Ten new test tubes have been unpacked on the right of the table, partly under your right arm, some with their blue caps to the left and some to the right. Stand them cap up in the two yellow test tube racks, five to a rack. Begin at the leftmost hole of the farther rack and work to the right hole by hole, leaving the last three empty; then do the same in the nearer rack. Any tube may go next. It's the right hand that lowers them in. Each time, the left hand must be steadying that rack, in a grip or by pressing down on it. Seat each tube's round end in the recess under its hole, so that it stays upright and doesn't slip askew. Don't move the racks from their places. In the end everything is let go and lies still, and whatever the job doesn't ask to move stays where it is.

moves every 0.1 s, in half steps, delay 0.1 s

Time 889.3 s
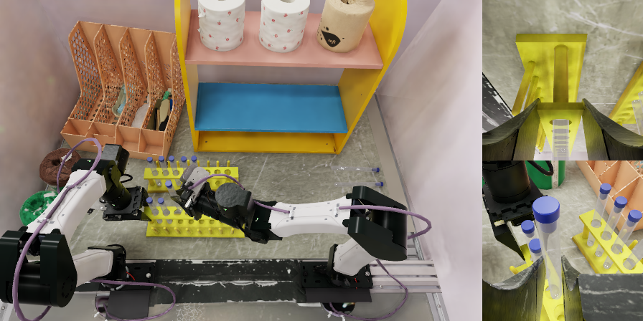C558 R467683340410511541541498591013 L446714337514599499498501600037

R490468494505496515490
R491474495503496511490
R493480496502498508490
R497490498
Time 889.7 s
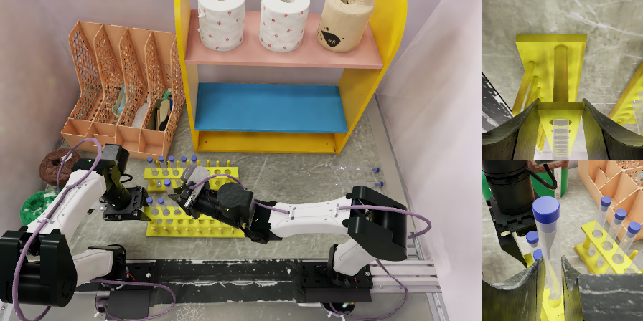C558 R466679340409505540540499592013 L446714337514599499498501600037

hold
hold
hold
hold
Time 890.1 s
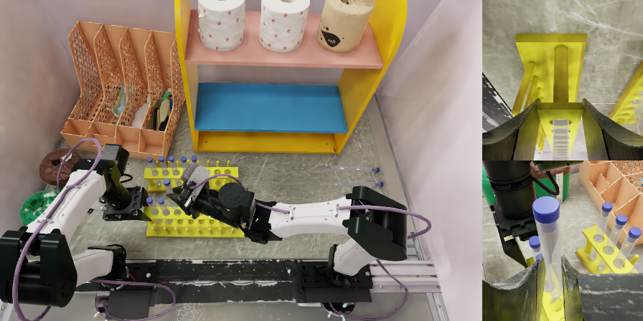C558 R466678339408504540540499592013 L446714337514599499498501600037

R500510500
R499518497501500503490
R502528497500500500490
R505534496
R505524499
R504508500
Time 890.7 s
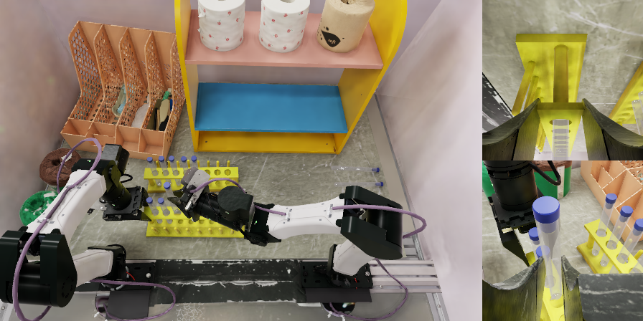C558 R466682339408505539539499592013 L446714337514599499498501600037

hold
hold
R504502500
R504504500
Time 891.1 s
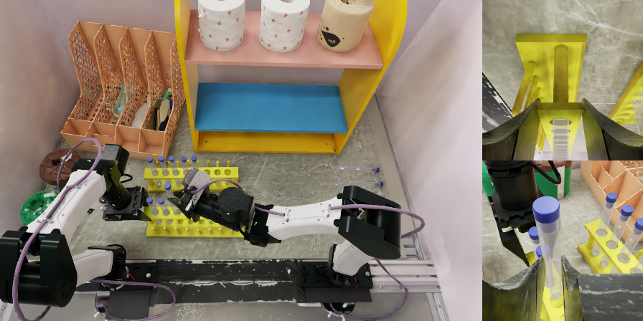C558 R466682339408504539539499592013 L446714337514599499498501600037

R502510501499502497490
R499516502
R496522502499500495490
R493530503499500495490
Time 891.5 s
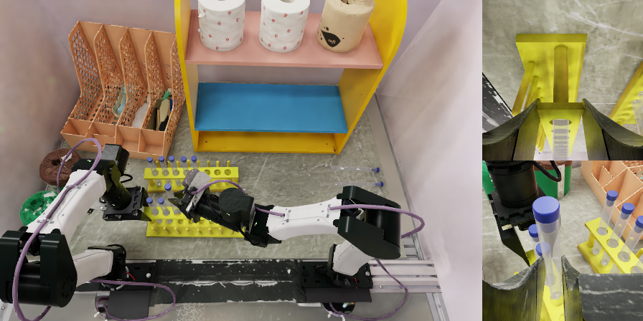C558 R466683339408504539539499592013 L446714337514599499498501600037

R496540502499500497490
R499544502501502503490
R502558501
R502562501502500508490
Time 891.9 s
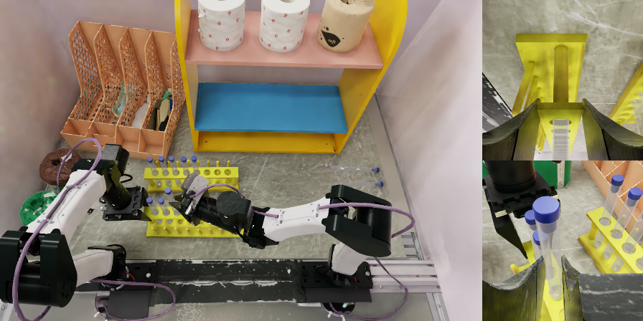C558 R465691339408507539539499592013 L446714337514599499498501600037

R501556503502500508490
R501548503502502508490
R499528502502502508490
R498516503503502507490
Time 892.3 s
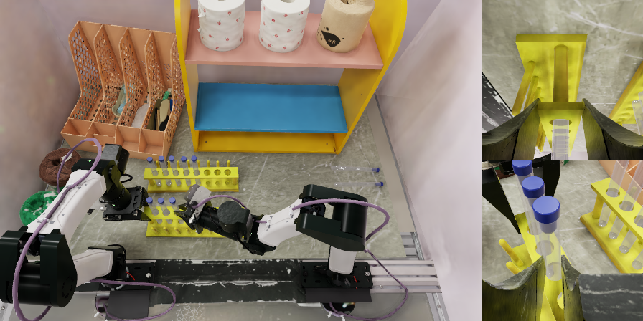C558 R466703338408508539539498592013 L446714337514599499498501600037

R501514503
R502508501
R502504501
R502504501
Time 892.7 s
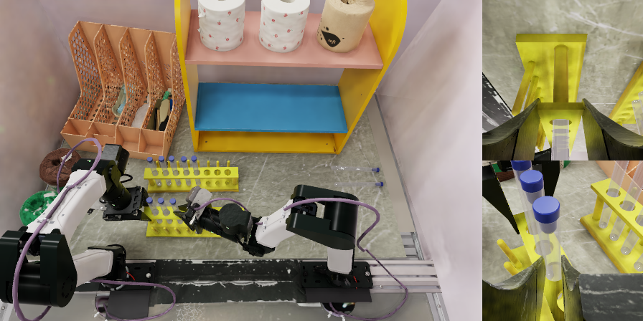C558 R466704339408505539539498592013 L446714337514599499498501600037

R502504501
R502504501
R502504501
R502504501
R502504501
R501504503
R501504503
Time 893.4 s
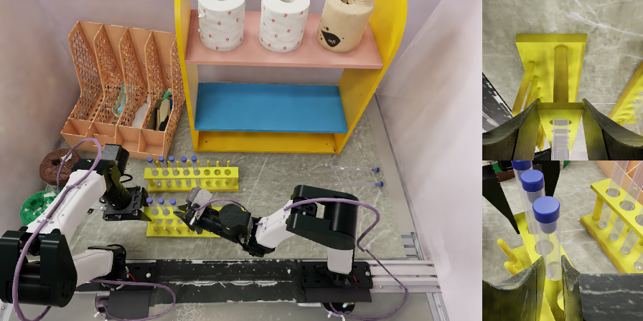C558 R466704339408505539539498592013 L446714337514599499498501600037

R502504501
R502504501
R502504501498500499526
R502506501498500496526
R512504500496502495523
R521502496495502492500
R554496495486512489500
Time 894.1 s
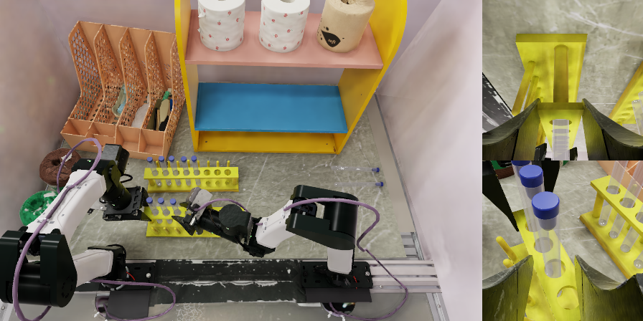C558 R467706338408507540540498592038 L446714337514599499498501600037

R584480497479518488500
R625484524463536484500
R648494552452550483500
R663514575443560482500
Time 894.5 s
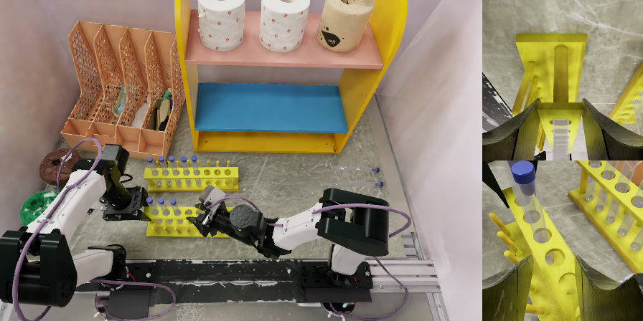C558 R479703338413516546547503588038 L446714337514599499498501600037

R672536590438568479500
R672552583434570478500
R670556575433568480500
R670552568430572484500
